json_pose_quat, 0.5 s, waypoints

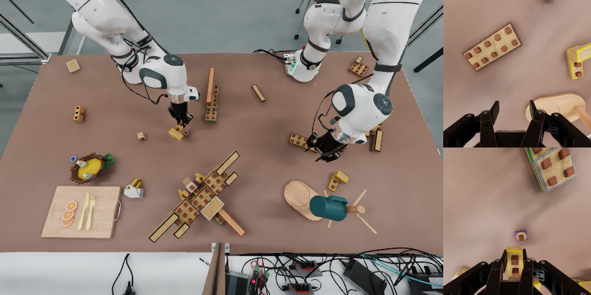R 388 -196 96, 24 -11 -96, 50 87 2, 31. L 574 435 134, 15 -18 -97, 77 64 0, 60. Camera 827 28 939, -34 -2 -94, 0 100 -2
{"right": {"position": [0.388, -0.196, 0.096], "rotation": [0.132, 0.256, 0.957, -0.024], "gripper": 0.031}, "left": {"position": [0.574, 0.435, 0.134], "rotation": [0.109, 0.422, 0.899, -0.051], "gripper": 0.060}}

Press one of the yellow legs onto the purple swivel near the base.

{"right": {"position": [0.403, -0.190, 0.065], "rotation": [0.125, 0.213, 0.969, -0.027], "gripper": 0.000}, "left": {"position": [0.618, 0.501, 0.120], "rotation": [0.117, 0.358, 0.925, -0.047]}}
